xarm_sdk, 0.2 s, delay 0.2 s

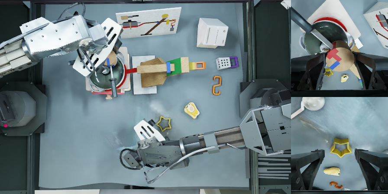R -88 -58 66, 16 -20 -97, 77 64 -1, 56. L 141 99 229, 1 -6 -100, 81 -59 4, 44. Camera 0 2 848, 5 -1 -100, -1 -100 1
right.set_servo_cartesian([-88.5, -57.8, 65.7, -179.6, 14.7, 129.6])
right.set_gripper_position(776)
left.set_servo_cartesian([140.7, 99.0, 228.7, 177.4, 2.6, 53.9])
left.set_gripper_position(614)

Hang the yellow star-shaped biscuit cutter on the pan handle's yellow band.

right.set_servo_cartesian([-88.5, -57.8, 65.7, -179.7, 14.6, 129.6])
right.set_gripper_position(784)
left.set_servo_cartesian([140.7, 98.6, 228.4, 177.3, 2.7, 53.6])
left.set_gripper_position(850)
